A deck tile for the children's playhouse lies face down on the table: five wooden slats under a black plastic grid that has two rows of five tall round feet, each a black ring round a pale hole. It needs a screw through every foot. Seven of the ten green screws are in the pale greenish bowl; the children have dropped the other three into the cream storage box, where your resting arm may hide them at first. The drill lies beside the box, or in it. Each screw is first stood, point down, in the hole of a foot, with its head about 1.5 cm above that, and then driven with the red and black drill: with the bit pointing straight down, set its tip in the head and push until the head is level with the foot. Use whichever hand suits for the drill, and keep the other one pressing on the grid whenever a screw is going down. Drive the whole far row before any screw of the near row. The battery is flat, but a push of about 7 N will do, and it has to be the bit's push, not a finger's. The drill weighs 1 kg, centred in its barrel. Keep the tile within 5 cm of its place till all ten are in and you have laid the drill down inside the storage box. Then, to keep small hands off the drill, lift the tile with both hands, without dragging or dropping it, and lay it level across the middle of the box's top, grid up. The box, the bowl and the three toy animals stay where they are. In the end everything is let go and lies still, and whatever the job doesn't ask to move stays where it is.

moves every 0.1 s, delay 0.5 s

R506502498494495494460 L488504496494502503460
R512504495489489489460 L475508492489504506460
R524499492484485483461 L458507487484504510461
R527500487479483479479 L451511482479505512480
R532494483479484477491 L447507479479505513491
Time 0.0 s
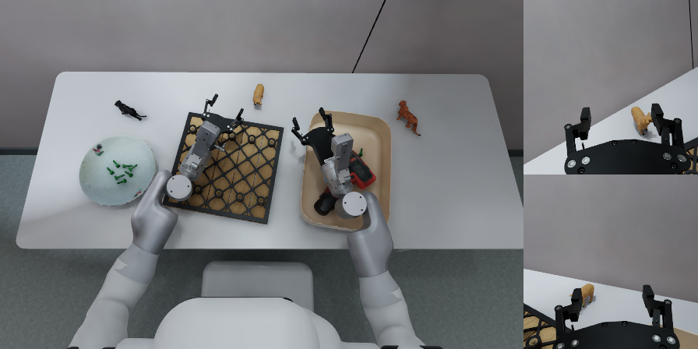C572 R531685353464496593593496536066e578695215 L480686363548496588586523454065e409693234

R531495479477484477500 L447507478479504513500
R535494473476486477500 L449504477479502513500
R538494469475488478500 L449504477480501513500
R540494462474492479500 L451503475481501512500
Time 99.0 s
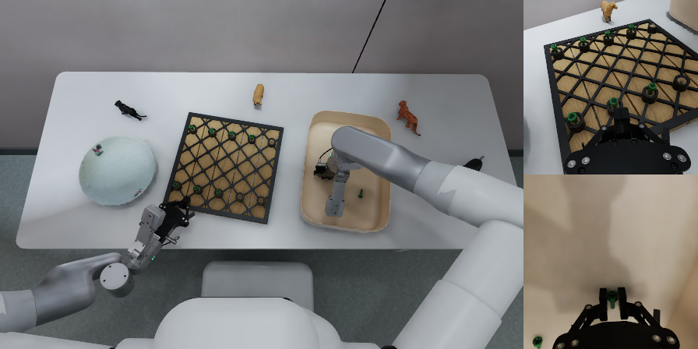C572 R550726322501600507400500510012e598622268 L450709304550531581585500447000e365634229

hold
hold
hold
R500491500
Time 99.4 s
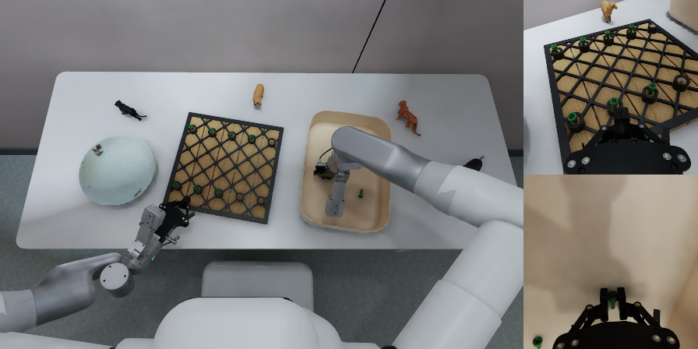C572 R550726322501600507400500510011e598622268 L450709304550531581585500447000e365634229

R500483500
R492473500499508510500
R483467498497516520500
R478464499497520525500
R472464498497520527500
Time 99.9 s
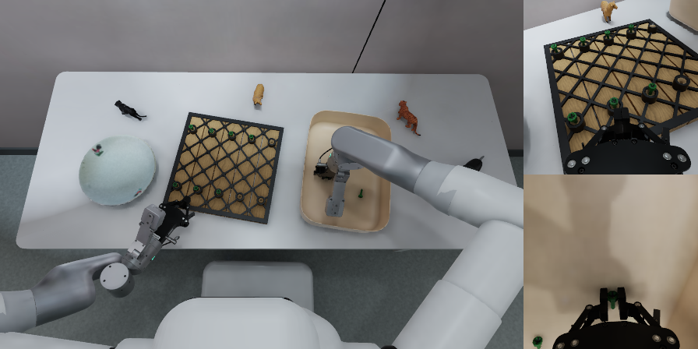C572 R550726322501600507400500510011e599621267 L450709304550531581585500447000e365634229

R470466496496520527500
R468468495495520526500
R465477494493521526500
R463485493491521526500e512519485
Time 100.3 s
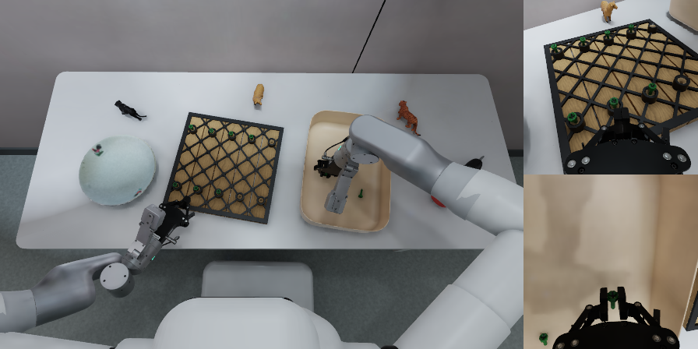C572 R544713321478597505407478529011e604619261 L450709304550531581585500447000e365634229

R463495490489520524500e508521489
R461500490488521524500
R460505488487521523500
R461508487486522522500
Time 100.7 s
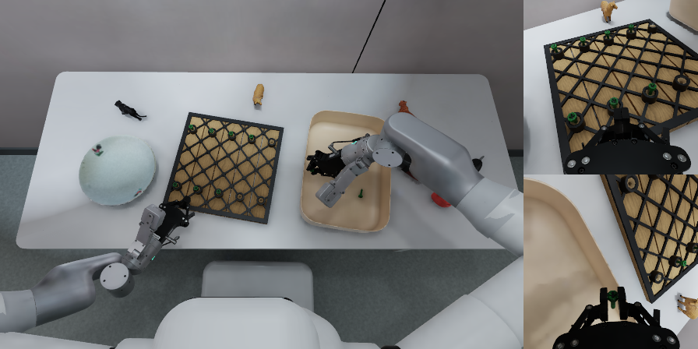C572 R530700320444582512436448557011e611622252 L450709304550531581585500447000e365634229

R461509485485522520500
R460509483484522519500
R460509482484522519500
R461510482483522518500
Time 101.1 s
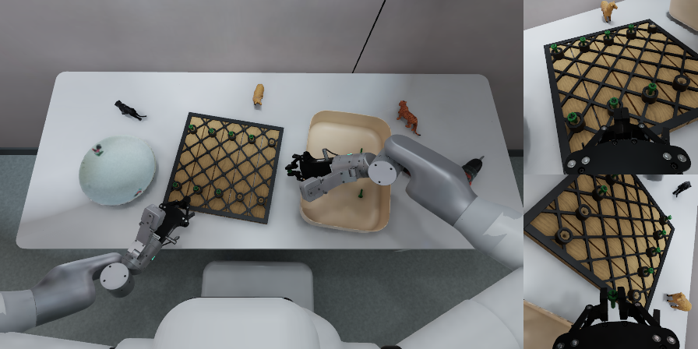C572 R513698318423560523479443579011e614630248 L450709304550531581585500447000e365634229

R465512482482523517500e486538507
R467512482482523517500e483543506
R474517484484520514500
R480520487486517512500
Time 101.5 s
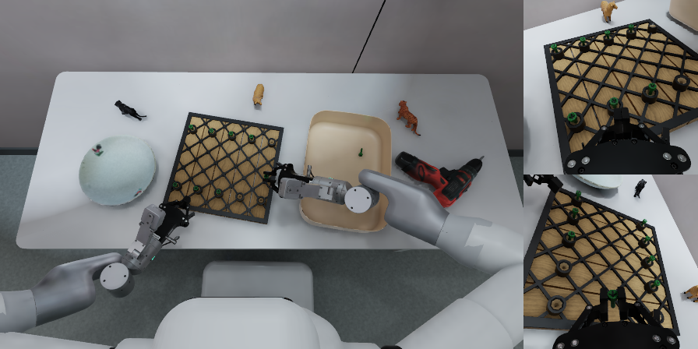C572 R498701314419542541524461589011e612639249 L450709304550531581585500447000e365634229

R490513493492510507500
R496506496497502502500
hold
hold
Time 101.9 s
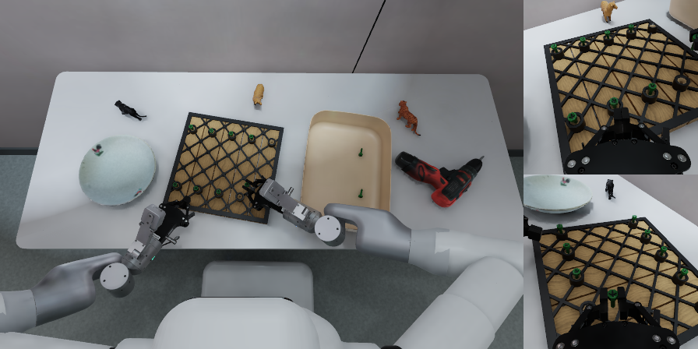C572 R486706310427535559560491580011e607652252 L450709304550531581585500447000e365634229

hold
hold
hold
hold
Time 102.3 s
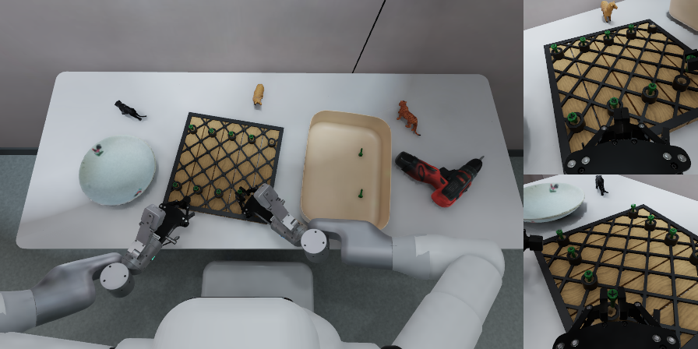C572 R483710308429535562566500575011e603658253 L450709304550531581585500447000e365634229

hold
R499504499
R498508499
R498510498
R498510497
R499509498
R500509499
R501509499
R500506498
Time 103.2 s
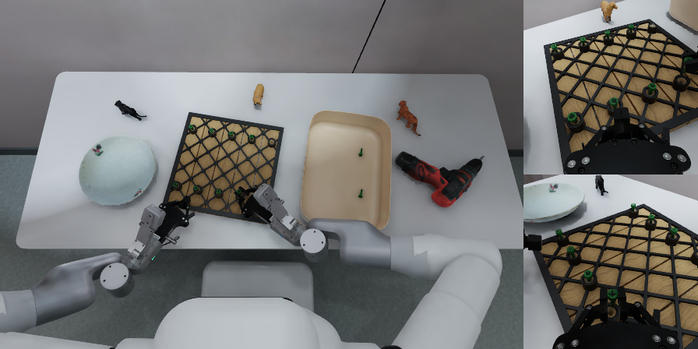C572 R482712308429534562566501575012e602660254 L450709304550531581585500447000e365634229

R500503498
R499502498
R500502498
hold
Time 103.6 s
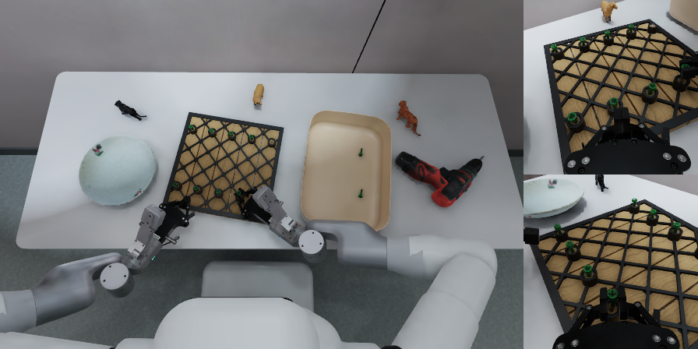C572 R483715308430534562566501575012e601661254 L450709304550531581585500447000e365634229

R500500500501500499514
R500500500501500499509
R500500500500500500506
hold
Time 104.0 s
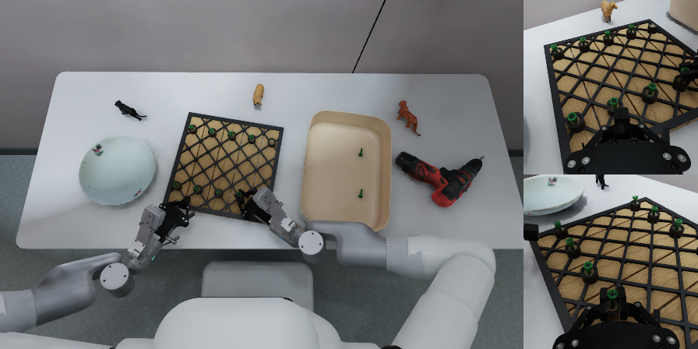C572 R482716307429534562566501575012e601661254 L450709304550531581585500447000e365634229

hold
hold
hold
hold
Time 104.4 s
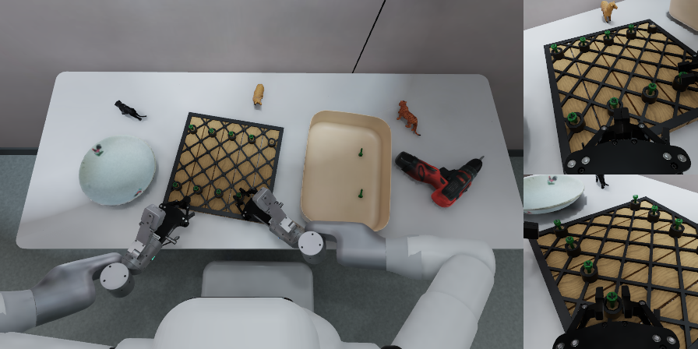C572 R482716307430534562566500575021e601661253 L450709304550531581585500447000e365634229

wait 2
R503492498
R506484495
R519474501506491493500
R530468507511480486500
R546471521516477482500
R553477527517476481500
R560487532516478479500
R561489534515479480500
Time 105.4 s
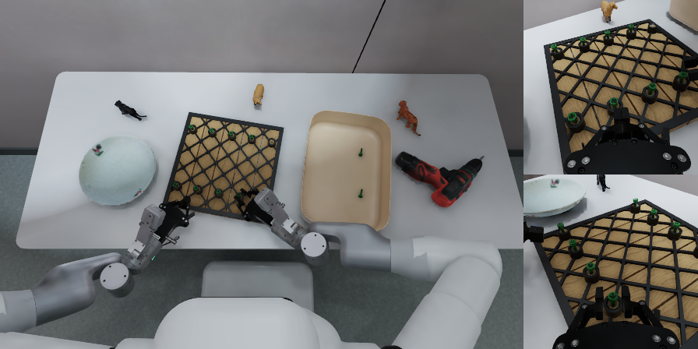C572 R485711305427536558561496579021e606655251 L450709304550531581585500447000e365634229

R561493532513480479500e506487491
R562495532513481478500e502491497
R561500531512481477500
R561505529511480475500
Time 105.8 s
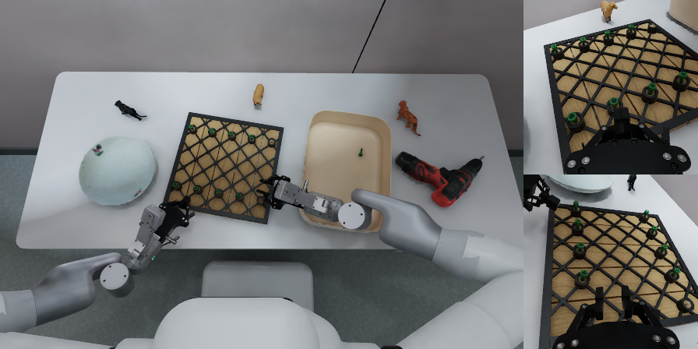C572 R505702311420547537522466591021e615639244 L450709304550531581585500447000e365634229

R558509527508480473500
R558512527507480471500
R556515526506480471500
R556516524504480470500e483497526
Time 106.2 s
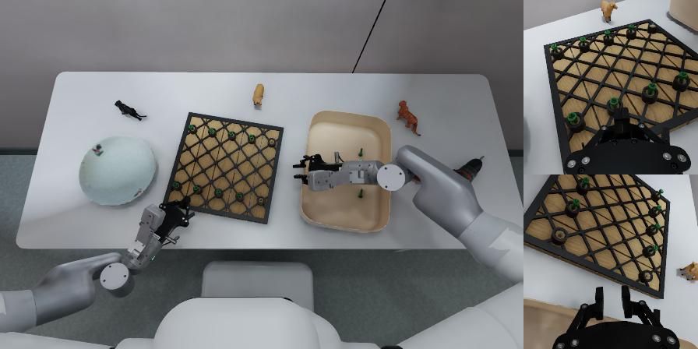C572 R530702321430568522479451584021e616632243 L450709304550531581585500447000e365634229

R552517522502480470500
R547516521501480471500
R538520516500482473500
R530523513499485476500
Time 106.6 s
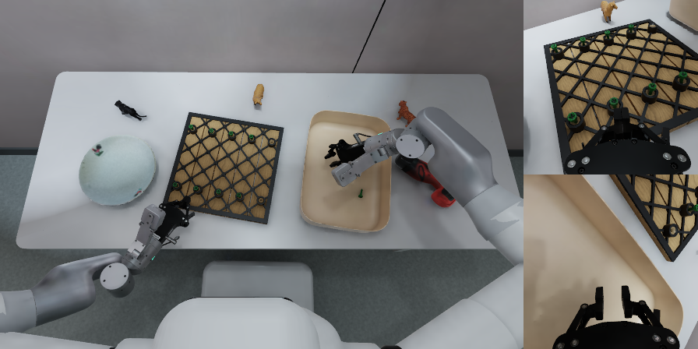C572 R554707330459590511435462566021e612629252 L450709304550531581585500447000e365634229

R515516505499492487500
R504507500499498497500e495496505
Re498495502
hold
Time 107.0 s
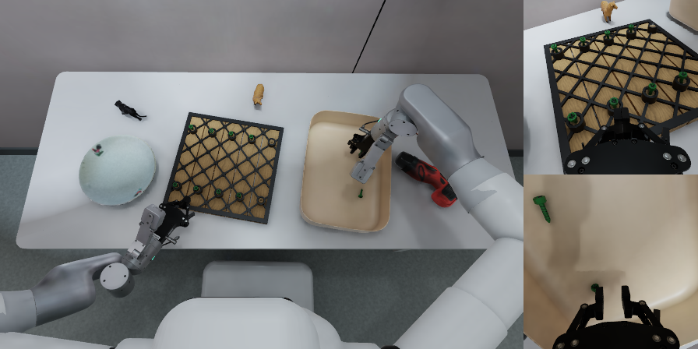C572 R575714337498600506409496542021e604628262 L450709304550531581585500447000e365634229

hold
hold
R500506501
R500511502
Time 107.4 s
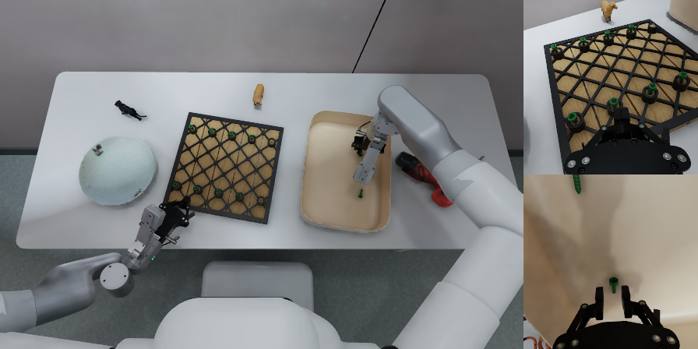C572 R578718338509599504407507535021e600628266 L450709304550531581585500447000e365634229

R500512502
R500510501
R500508501
R501507500e496496504
R501508500e496496503
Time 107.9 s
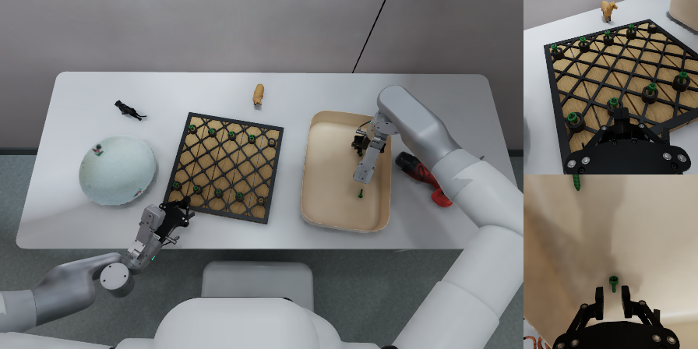C572 R578720339509599505407507535021e600628267 L450709304550531581585500447000e365634229

R502507501
R501506500
R501504499500500500495
R501502500500500500495
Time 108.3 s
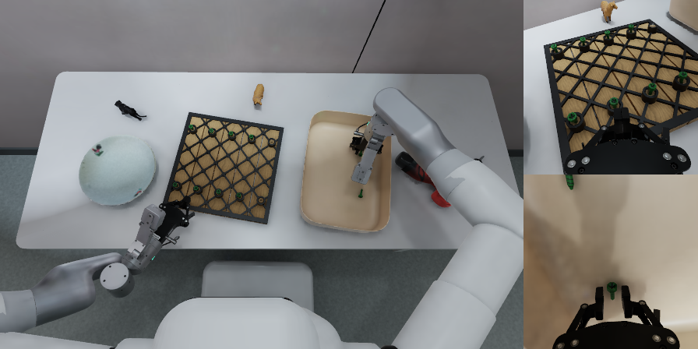C572 R578724339508600504407506535021e598629268 L450709304550531581585500447000e365634229

R501501500500500500494
R501501500500500500494
R500501500500500500495
R500501499500500500495
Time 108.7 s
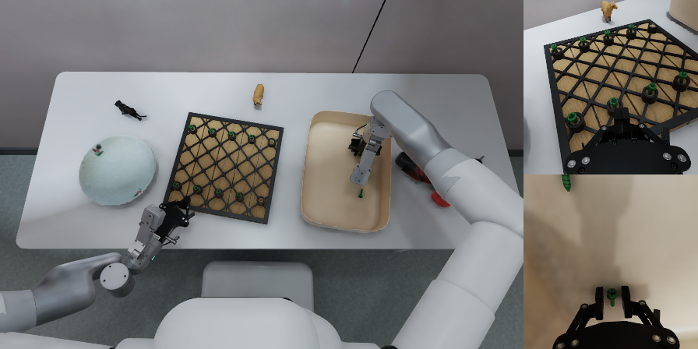C572 R578726340509600505407507535020e598629269 L450709304550531581585500447000e365634229

R500500499500500500495
R500500500500500500495
R500500500500500500495
R500500500500500500507
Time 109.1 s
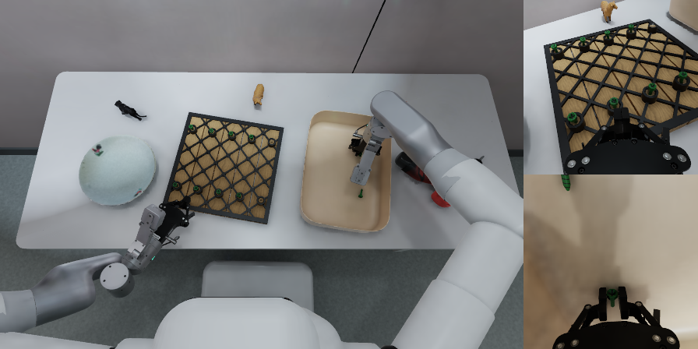C572 R578726340509600505407507535012e598629269 L450709304550531581585500447000e365634229

hold
hold
hold
R500492500
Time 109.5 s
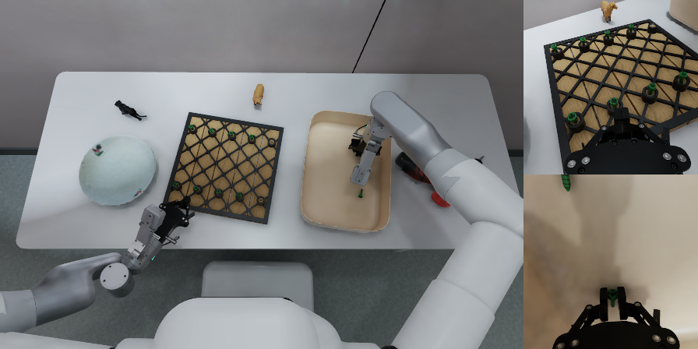C572 R578726340509600505407507535011e598629268 L450709304550531581585500447000e365634229

R500483500
R492478503503508511500
R482479505505516522500
R478481507506521527500
R472482508506521528500
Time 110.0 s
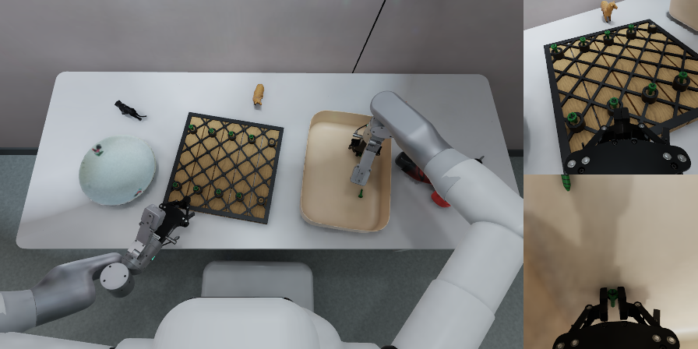C572 R578724339509600504407507535012e599628267 L450709304550531581585500447000e365634229

R471483507506521528500
R469483507505521529500
R468483507504521529500
R467483507504521528500
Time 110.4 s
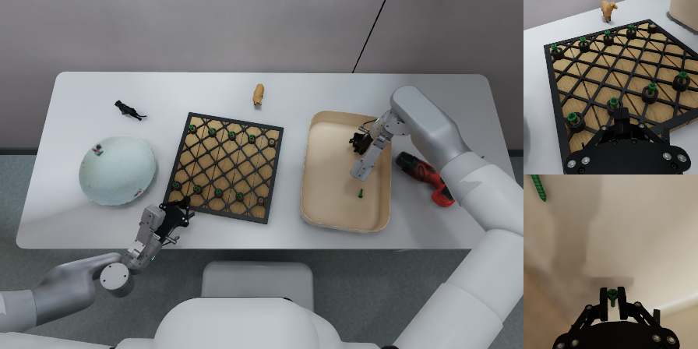C572 R570716342480597513421476556012e605628261 L450709304550531581585500447000e365634229

R466482506503521528500
R465482505501521528500
R465483505500522527500
R464483505499522527500
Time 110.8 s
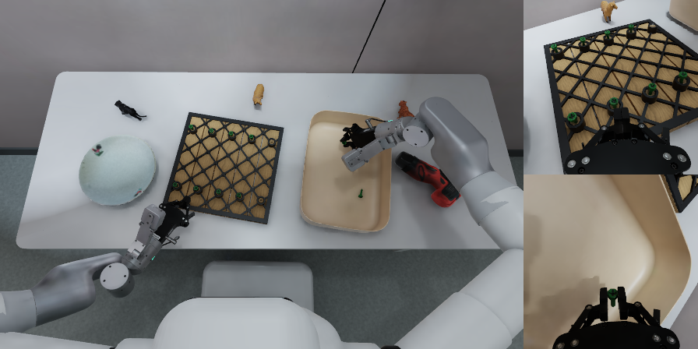C572 R559710346452582530454446571012e611631253 L450709304550531581585500447000e365634229

R462487503498522526500
R462491502496523526500e497523498
R459499499494524525500e492528504
R459503498492525524500
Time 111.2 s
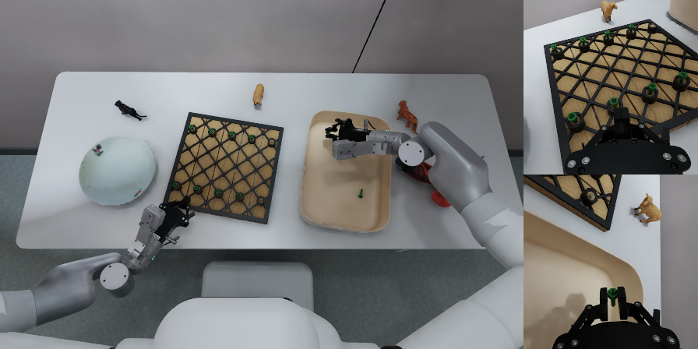C572 R543701351436553556511434575012e614637246 L450709304550531581585500447000e365634229

R458508495490525522500
R459510495489525521500
R460513493488525520500
R464515493488526519500
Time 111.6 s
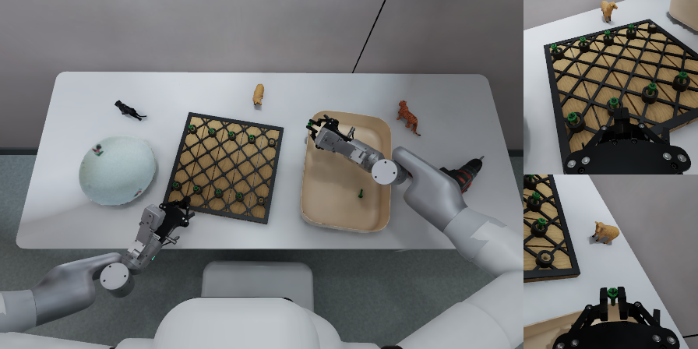C572 R532697354444534575555448565012e613644246 L450709304550531581585500447000e365634229

R471520494489524516500
R479524495490521514500
R491515498495512507500e476525498
R496504500499503502500e492512496
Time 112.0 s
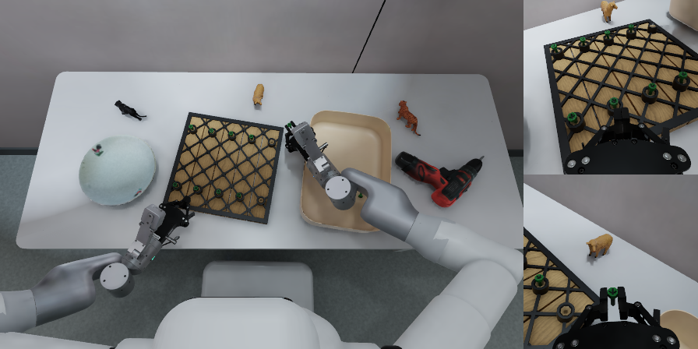C572 R516703353471533590591483536012e601659254 L450709304550531581585500447000e365634229

R502500502
R501499502
hold
R500498501
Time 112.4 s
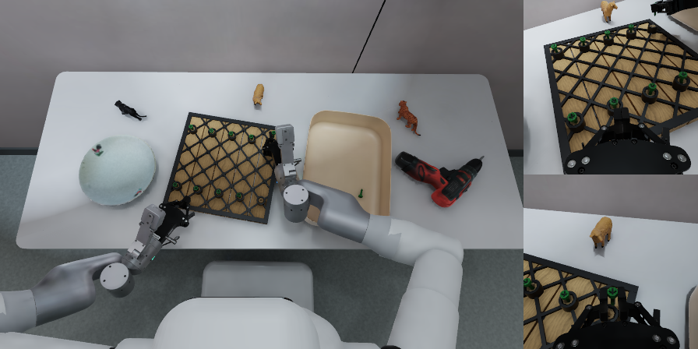C572 R508710351486539591599499516012e590670258 L450709304550531581585500447000e365634229

hold
hold
hold
hold
R499505500
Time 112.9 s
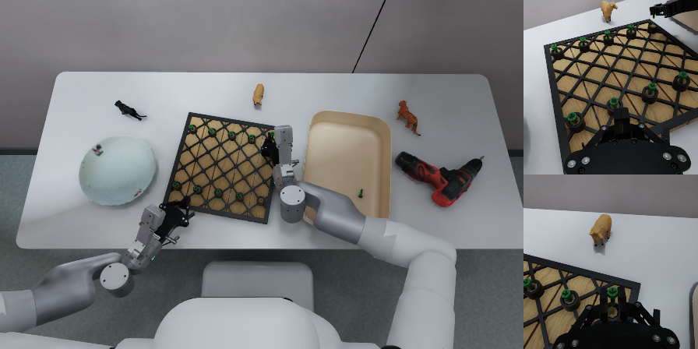C572 R509710351487539591599500515012e588672257 L450709304550531581585500447000e365634229

R498509499
R499512499
R500509499
R501508499
R501508499
R500509499
R500506498
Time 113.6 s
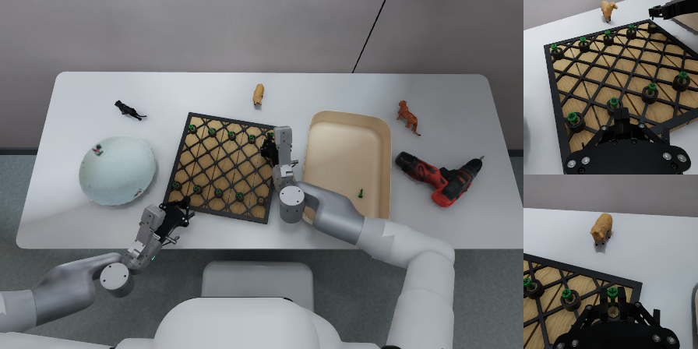C572 R508712351486539591599500515012e588673257 L450709304550531581585500447000e365634229

R501504497
R501502498
R502501499
R502501499500500500514
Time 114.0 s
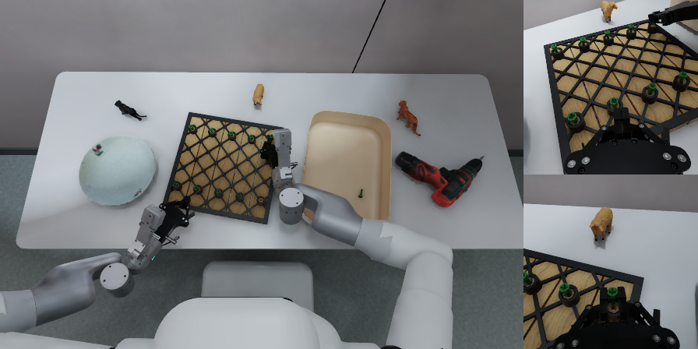C572 R508715351487539591599500515012e587674256 L450709304550531581585500447000e365634229

R501501499500500500509
R501501499500500500505
hold
hold
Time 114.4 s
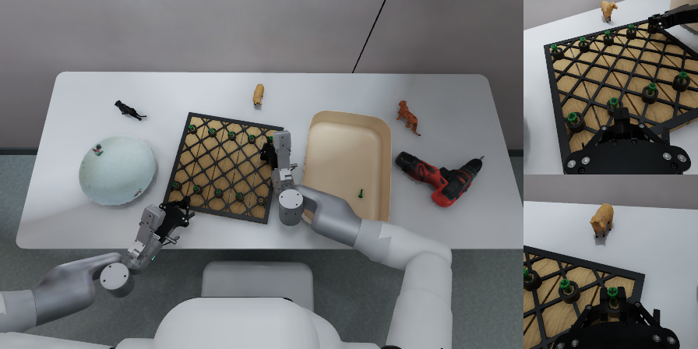C572 R508716351486539591599500515012e587674256 L450709304550531581585500447000e365634229

hold
hold
hold
hold
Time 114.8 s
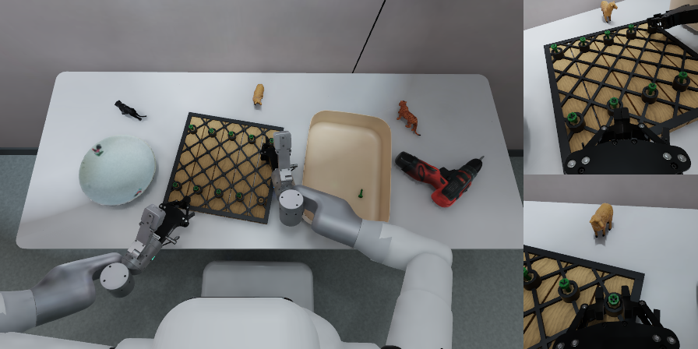C572 R508716350486539591599500515021e587674256 L450709304550531581585500447000e365634229

hold
R500492496
R501484493
R500475492502489493500
R500469492505479487500
R513472491508474484500
R522480487508470483500
R535488485507471481500
R540489484506471480500
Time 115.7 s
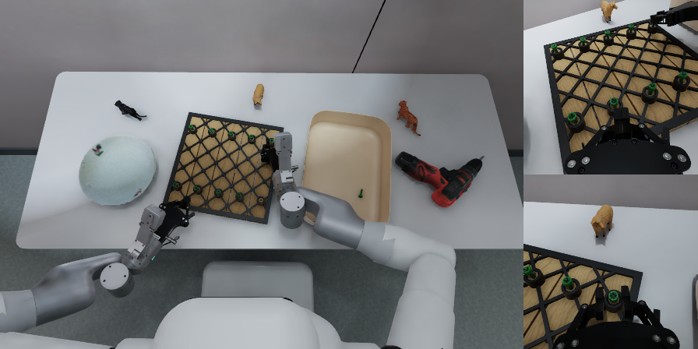C572 R508711347482539590598496522021e593669254 L450709304550531581585500447000e365634229

R542491482505472479500
R544491483505473479500e522468467
R543496482504474478500
R544499485503475477500
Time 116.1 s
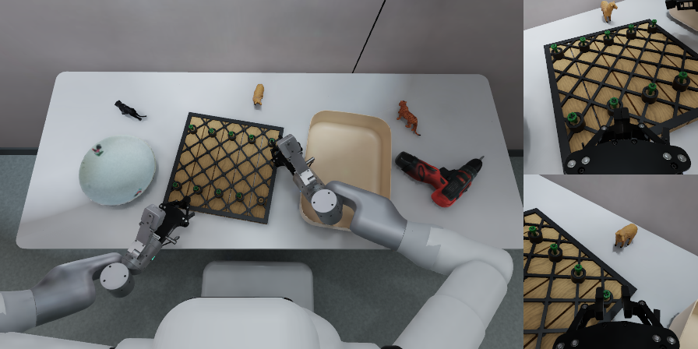C572 R515703341454539580576470558021e608654247 L450709304550531581585500447000e365634229

R541503484502476475500
R540507485501477474500
R537509484500476475500
R537509486499477475500
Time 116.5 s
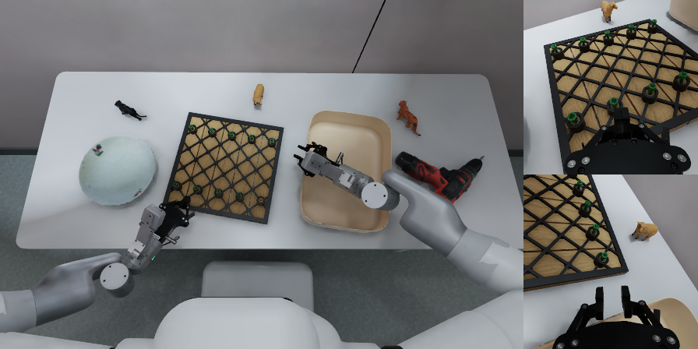C572 R530701331438553558531449580021e618639236 L450709304550531581585500447000e365634229

R536510486498478474500
R532510486498477473500
R530509486497477473500
R529509486497477474500
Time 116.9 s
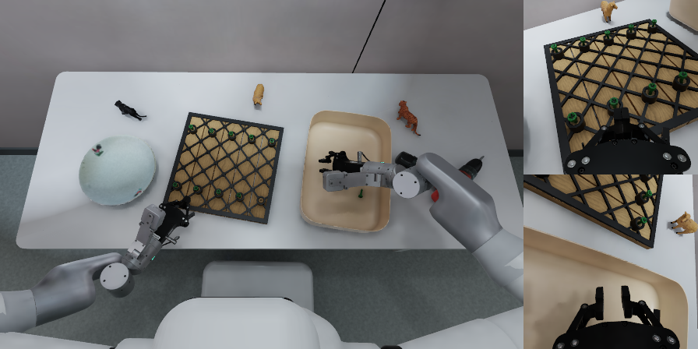C572 R548706320447579531473450582021e620634233 L450709304550531581585500447000e365634229

R528509488496477474500
R526510487495477474500
R519512491496479477500
R515516492496481480500
